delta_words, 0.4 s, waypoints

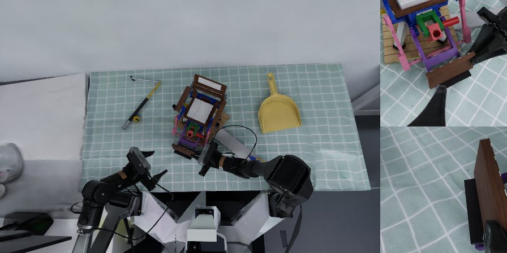R -45 983 185, -81 49 32, 42 11 90, 10. L -168 819 126, 62 64 45, 59 1 -81, 76. Camera 1062, -6 95 30, 100 6 0

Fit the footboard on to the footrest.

R left 2 down 3 near 3 tipaway 7 cw 1 tipright 3 close 10 L left 1 tipaway 0 open 1
